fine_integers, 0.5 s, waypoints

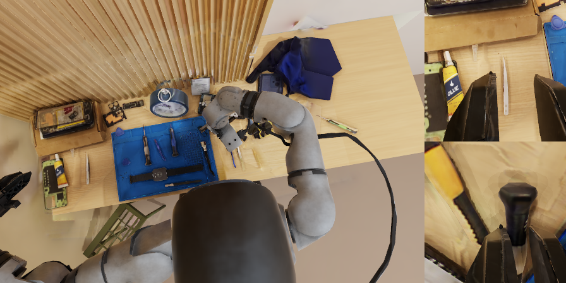R 248 -25 19, -3 -4 -100, -46 89 -2, 12. L 176 447 204, 65 -19 -74, -13 -98 15, 20. Camera 105 17 704, 16 -3 -99, -16 -99 0
24778,-2461,1926,7319,-30152,532,1185,17553,44703,20399,27679,-982,10459,2042

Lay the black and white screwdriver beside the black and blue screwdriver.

23434,-3258,2926,6790,-28431,951,0,17554,44635,20324,27666,-982,10454,2014
